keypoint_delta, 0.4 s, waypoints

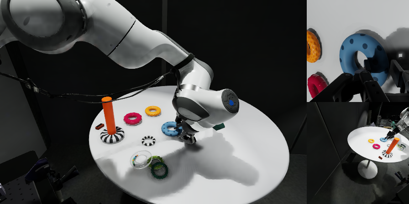R 104 484 614, -30 75 59, 32 66 -68, 34. Camera 508, -1 47 88, 100 1 0

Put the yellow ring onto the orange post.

R513478477490492503510500509
